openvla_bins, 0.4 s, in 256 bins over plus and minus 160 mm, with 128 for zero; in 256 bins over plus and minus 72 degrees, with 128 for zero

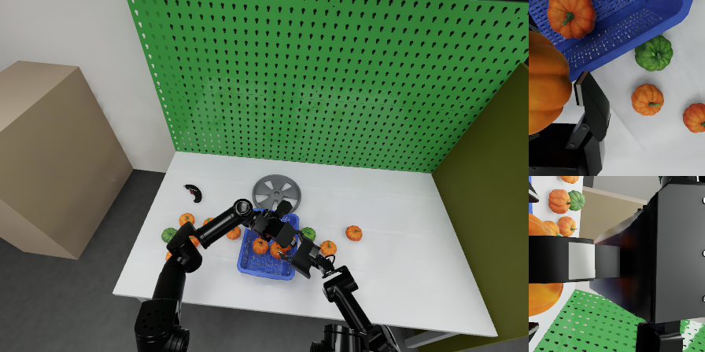R 81 276 1136, -83 -47 30, 55 -76 34, 99. L 98 289 1138, 47 62 63, 69 19 -70, 81. Camera 1280, 3 -64 -76

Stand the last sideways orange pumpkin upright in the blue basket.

143 135 125 127 129 129 236 122 126 125 127 125 128 164
